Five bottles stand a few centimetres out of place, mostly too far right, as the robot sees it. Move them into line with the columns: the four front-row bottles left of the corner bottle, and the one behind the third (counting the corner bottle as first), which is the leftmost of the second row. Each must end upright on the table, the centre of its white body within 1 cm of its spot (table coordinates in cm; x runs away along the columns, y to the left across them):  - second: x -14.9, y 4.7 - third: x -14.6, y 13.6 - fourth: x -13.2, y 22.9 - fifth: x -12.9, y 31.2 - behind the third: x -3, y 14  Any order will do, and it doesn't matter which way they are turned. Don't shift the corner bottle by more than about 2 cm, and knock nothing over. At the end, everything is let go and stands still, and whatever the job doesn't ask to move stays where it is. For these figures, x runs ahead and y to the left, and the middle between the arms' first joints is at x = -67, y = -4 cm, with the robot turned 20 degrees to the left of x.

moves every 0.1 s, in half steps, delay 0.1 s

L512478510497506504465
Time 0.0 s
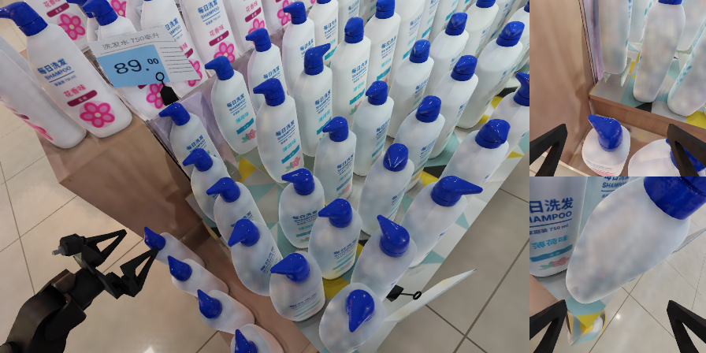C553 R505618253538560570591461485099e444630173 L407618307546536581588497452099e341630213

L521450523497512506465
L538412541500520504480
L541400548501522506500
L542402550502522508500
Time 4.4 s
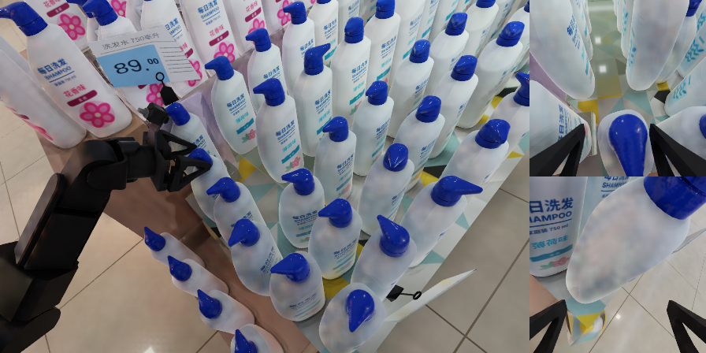C553 R505618253538560570591461485099e444630173 L446597339566560545557499418064e358600273

L512506493500502500460
L512504493500502500460
L512506493499502503460
L511506494499502503464
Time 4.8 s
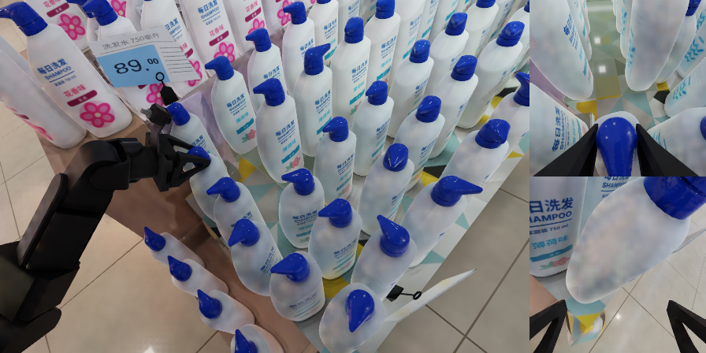C553 R505618253538560570591461485099e444630173 L447597339566560545556499417037e358600273

L509504495500502500464
L504506495500500500464
L504492495
L504476495
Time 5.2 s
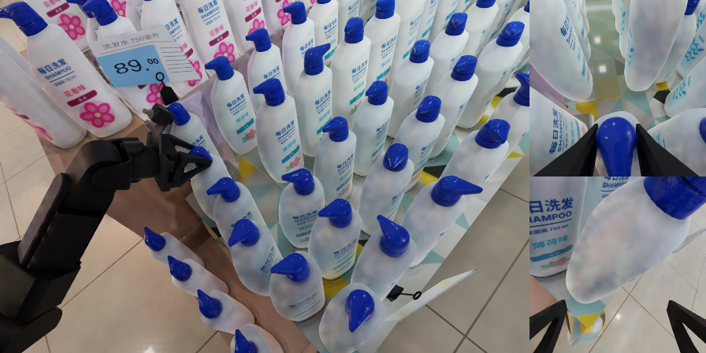C553 R505618253538560570591461485099e444630173 L448597338566561545556500417037e359600273

L504460495
L504446500
L505446502503502494490
L505450502507502492490
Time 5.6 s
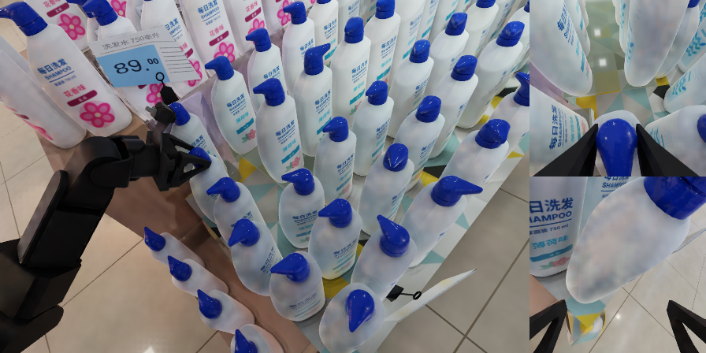C553 R505618253538560570591461485099e444630173 L448597337563565542556499417037e360599274

L505452504508500494490
L503452505508500494490
L505450504509500491490
L506450506510500493490
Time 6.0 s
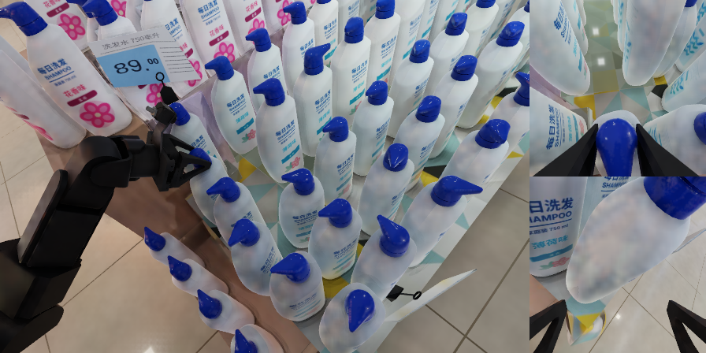C553 R505618253538560570591461485099e444630173 L448597337563565542556499417037e360598274

L505454504508500494490
L501466502506500494490
L498484501
hold
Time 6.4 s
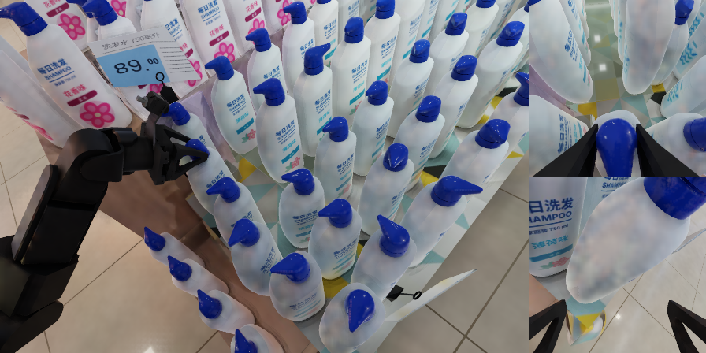C553 R505618253538560570591461485099e444630173 L448591338565562544556500417037e360597275

hold
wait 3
L484504508
L473506517
L466508521
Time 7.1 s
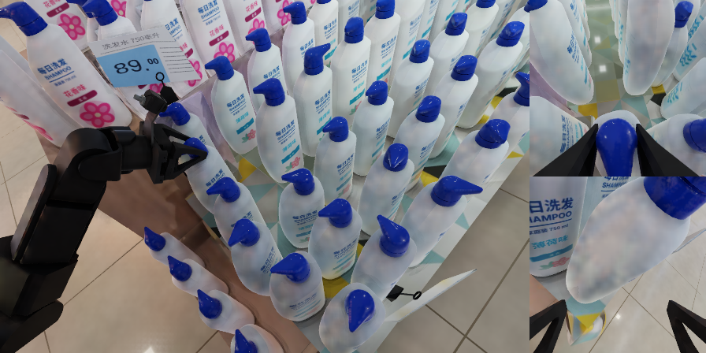C553 R505618253538560570591461485099e444630173 L448590338567560544555500417037e360597275

L469522519
L480530513
L490534503
L492534502
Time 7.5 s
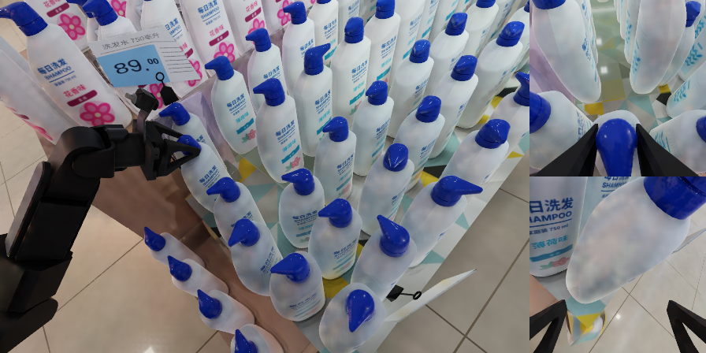C553 R505618253538560570591461485099e444630173 L444591341566560545556500417037e357597275

L495532503
L495532503
L494534501
L494528501
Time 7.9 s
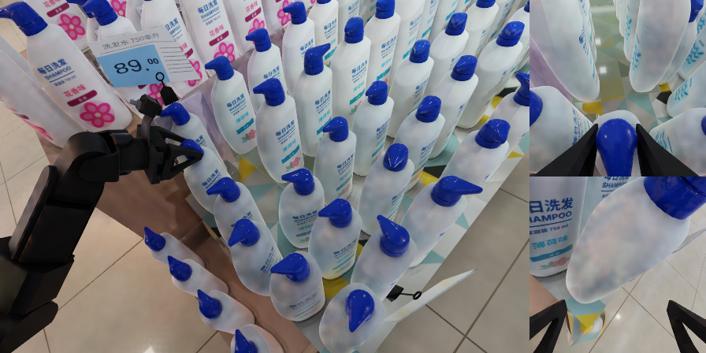C553 R505618253538560570591461485099e444630173 L444594341567560545556499417037e357598274

L494522501
L496516500
L496516500
L496516500
L496516500
L496514500
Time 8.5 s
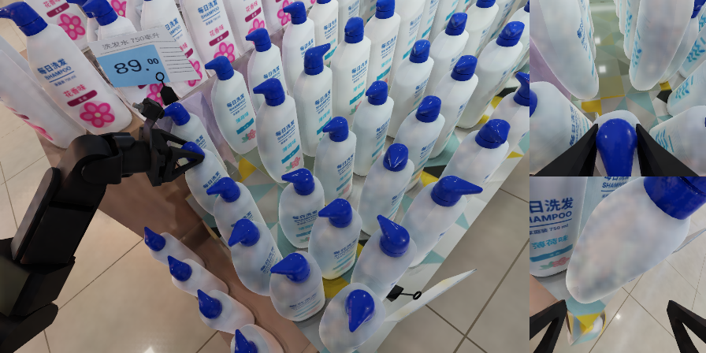C553 R505618253538560570591461485099e444630173 L444595340566560544556499417037e356599274

L496510500
L496504502
hold
hold
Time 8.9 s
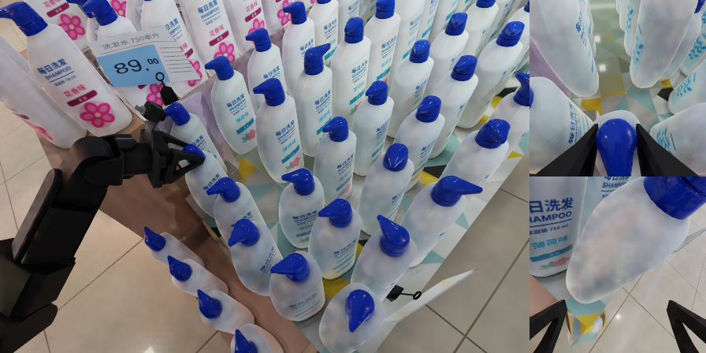C553 R505618253538560570591461485099e444630173 L444597340566561544556499417037e356599274

hold
L498502501500500500514
L498502501500500500514
L498502501500500500513
L497510499
L497514499
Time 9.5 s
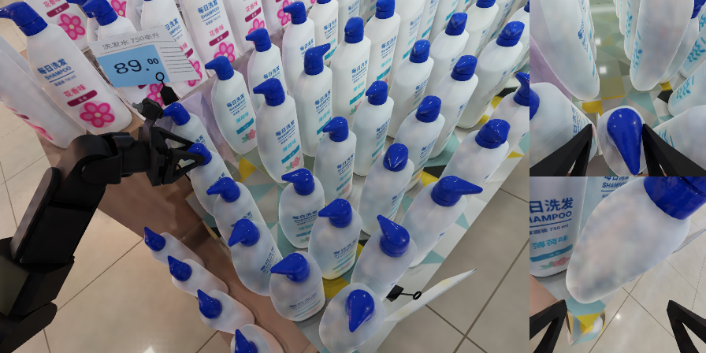C553 R505618253538560570591461485099e444630173 L444595341567560545556500417049e356599274

L497512499
L497512499
L483486489498500501509
L468462478498500501509
L462436463501502497512
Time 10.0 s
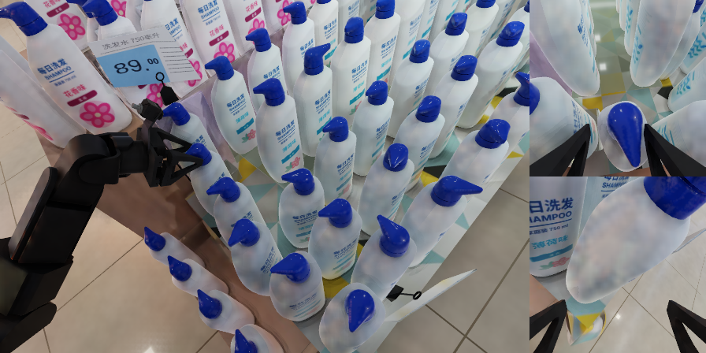C553 R505618253538560570591461485099e444630173 L441593339565562544556500417057e355599274

L464432449503502496508
L498454437504504495500
L530476432503504496500
L537492442e510504497
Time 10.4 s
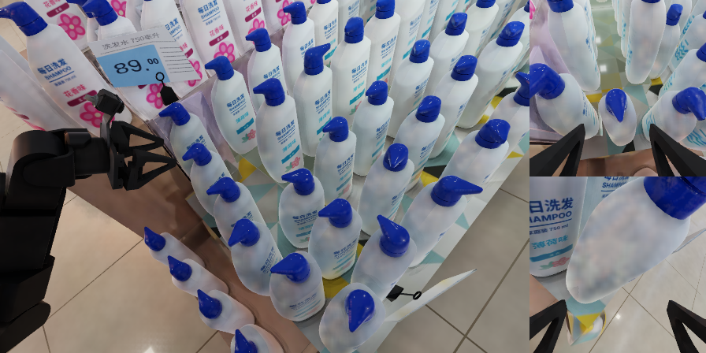C553 R505618253538560570591461485099e444630173 L436582331565561545557499418064e352600273

L555500437499508498500e518502500
L553506442501508502500
L548504450
L541506458499506498500
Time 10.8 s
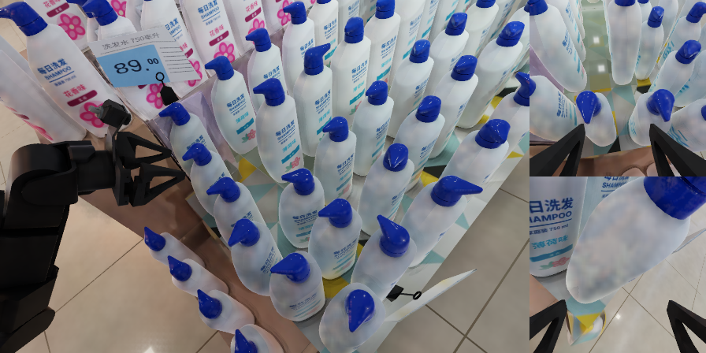C553 R505618253538560570591461485099e444630173 L445582322566561544555499417064e355600273

L533510464e507498501
L526512473e501494506
L525508471502504504500
L522500477
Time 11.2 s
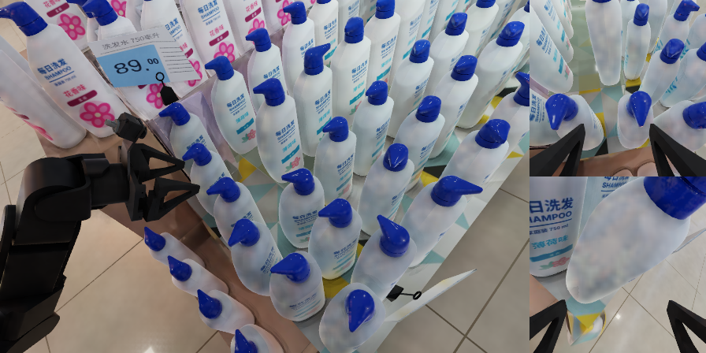C553 R505618253538560570591461485099e444630173 L449584317567562542554499416064e358600273

L520498478
L523498479e506492506
L525500475e503490510
L521496480503506501500
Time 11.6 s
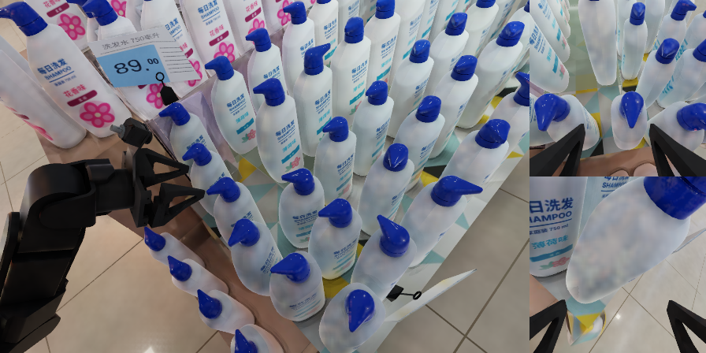C553 R505618253538560570591461485099e444630173 L452585314566562542555499416064e358600273

L515492485
L510494490
L509494491
L509494491e499492507
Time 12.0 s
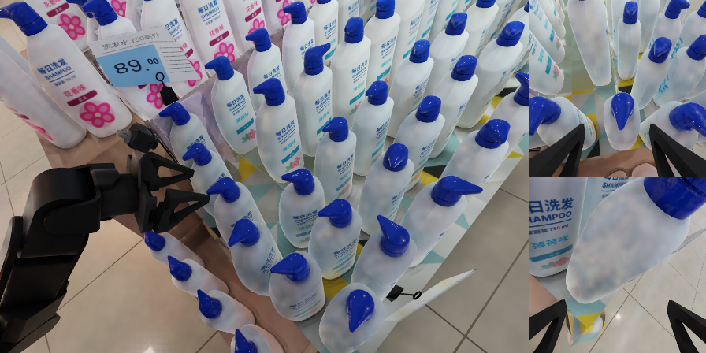C553 R505618253538560570591461485099e444630173 L453585313567562542554499416064e359599274

L507494492e499492507
L503494494
L504496498
L502496499
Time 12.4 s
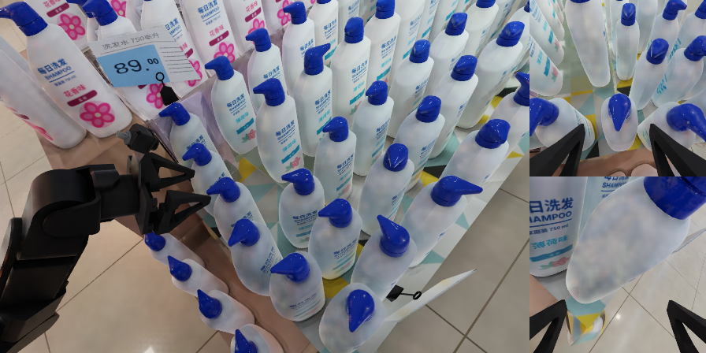C553 R505618253538560570591461485099e444630173 L454585313567561542553499415064e359599274

hold
hold
hold
hold
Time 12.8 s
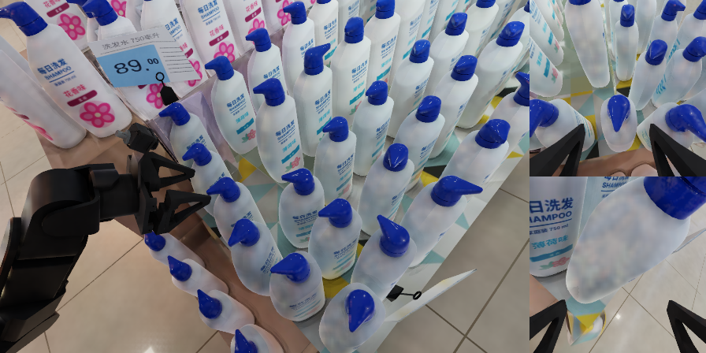C553 R505618253538560570591461485099e444630173 L454584312567561542553500415064e359598274

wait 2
L516524509
L535546520
L531556520
L533558514496498505500
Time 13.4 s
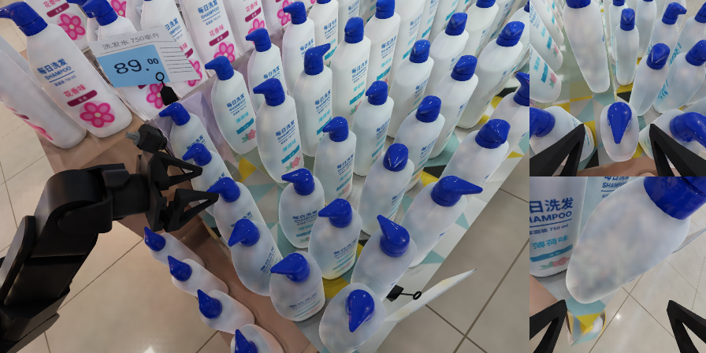C553 R505618253538560570591461485099e444630173 L458589315568560542553499415064e360599274

L534552516
L525548509495500503500
L514538506496500505500
L514530504
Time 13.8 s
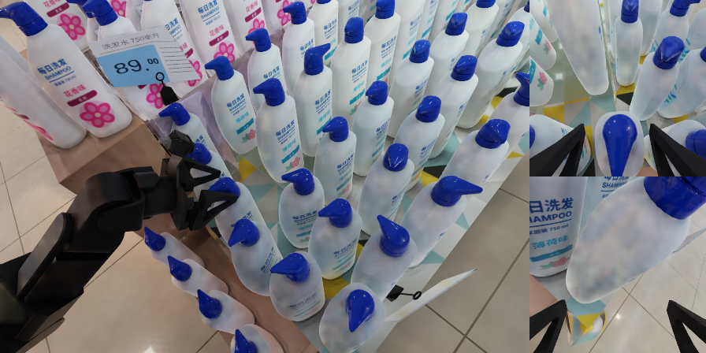C553 R505618253538560570591461485099e444630173 L462594318568560542553500415064e362599274

L513526502
L511520499
L508514498496500502460
L507512496498500501460
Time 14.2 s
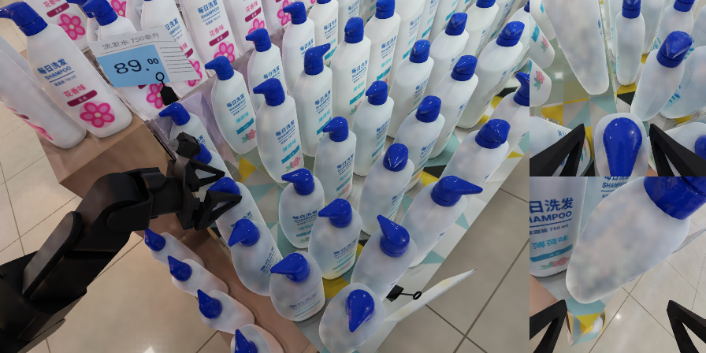C553 R505618253538560570591461485099e444630173 L463596319568560542553500415049e363599274

L507510496498500501460
L505510497498500501464
L505510497498500501464
L505510497498500501464
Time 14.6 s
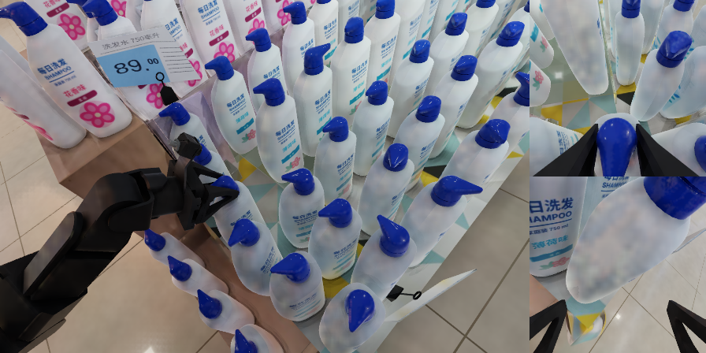C553 R505618253538560570591461485099e444630173 L463596318568560542553500415036e363599274

L504494498
L504480498
L504464498
L504448500
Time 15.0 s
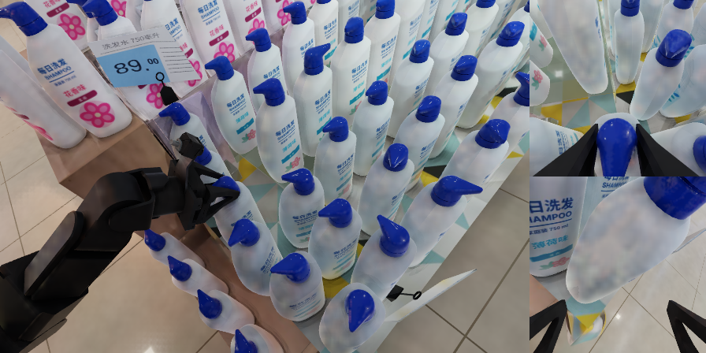C553 R505618253538560570591461485099e444630173 L463596318566563541553500415037e364599274

L504452503
L506452503505500493490
L506454503507500492490
L506454503507502492490
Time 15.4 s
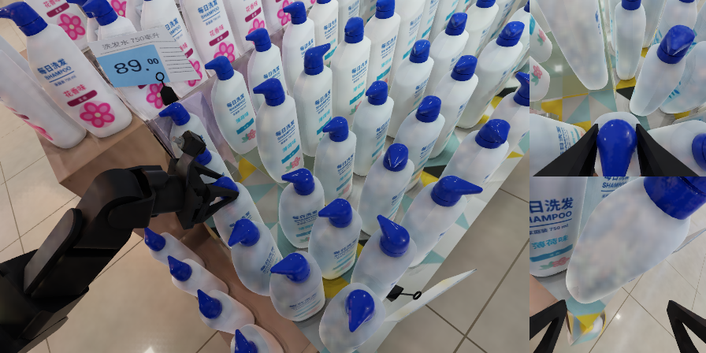C553 R505618253538560570591461485099e444630173 L463596318564565540554499416037e365598274

L505454502507502492490
L506454503507500492490
L505458502507502492490
L504468498503502494490
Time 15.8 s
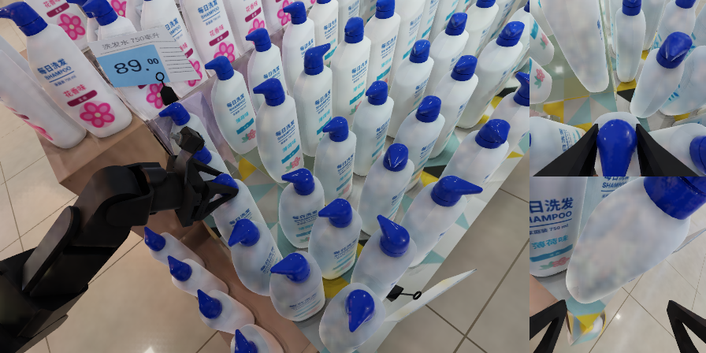C553 R505618253538560570591461485099e444630173 L463593318566563542553500415037e365597275

L500482500
L500494500
hold
hold
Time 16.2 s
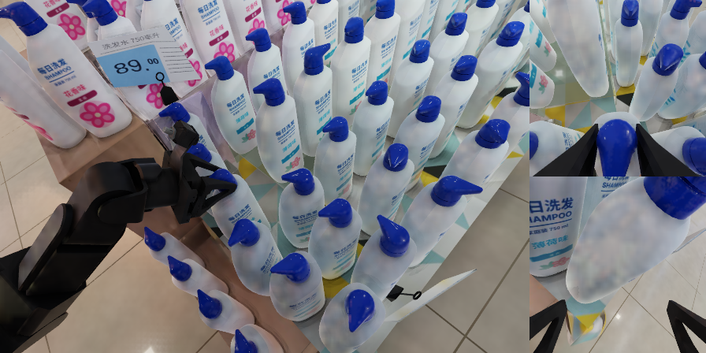C553 R505618253538560570591461485099e444630173 L463591318567562542553500415037e365597275

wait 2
L490498507
L480498517
L468502529
L461504534
L467508531
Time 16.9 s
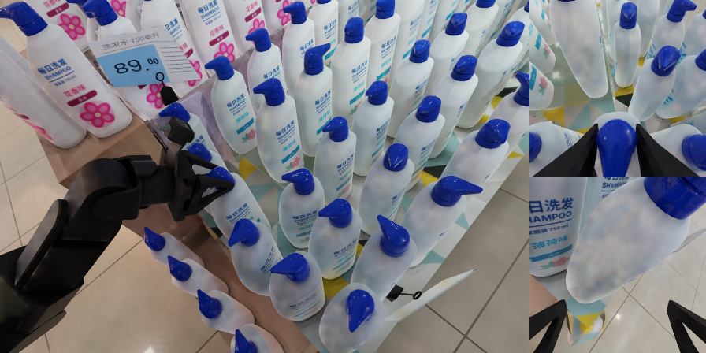C553 R505618253538560570591461485099e444630173 L461590320568561540552499415037e363596276

L479516520
L487524514
L488530511
L487536509
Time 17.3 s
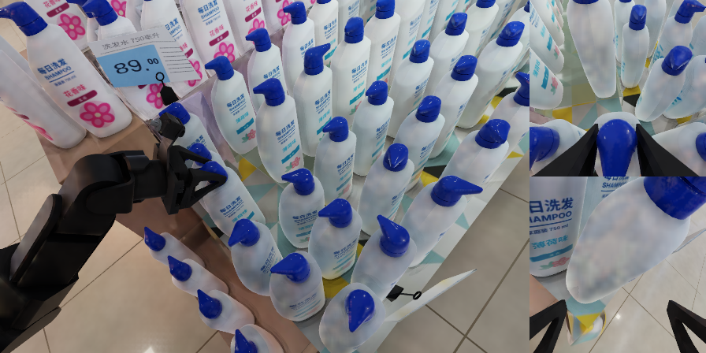C553 R505618253538560570591461485099e444630173 L459590322569560542552500415037e361596276

L488542507497498504490
L488544507498498505490
L486544508497496506490
L486538508497496506490
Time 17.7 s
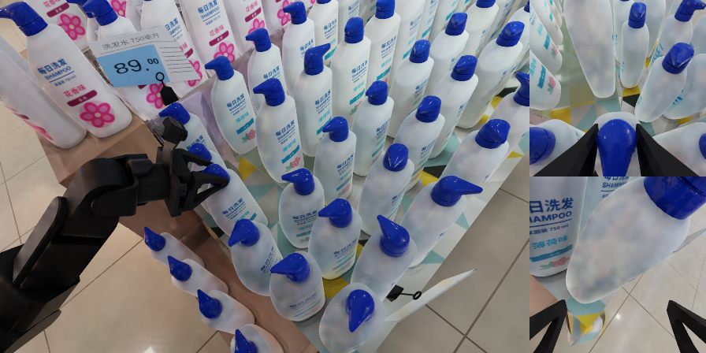C553 R505618253538560570591461485099e444630173 L460592322569559541552499415037e361597275

L488532507497498506490
L489530506497498506490
L488528507498498505490
L488526507498498505490
